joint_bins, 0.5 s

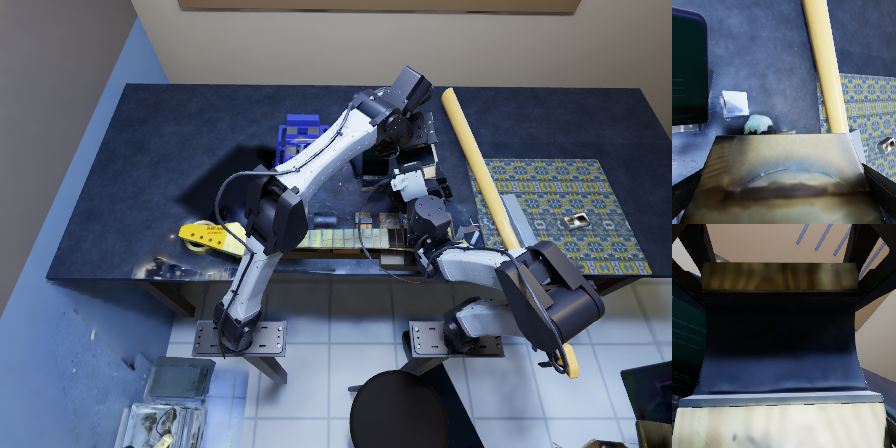R joints 30 75 16 55 35 -28, 344 -164 192, 99 -9 -5, -6 -87 50, 87. L joints -44 124 128 -55 2 -49, 400 -144 234, 43 -46 -78, -5 -87 48, 85. Camera -178 38 873, 49 -1 -87, 0 -100 1

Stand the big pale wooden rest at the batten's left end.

151 92 112 109 149 128 255 127 127 126 128 129 128 175
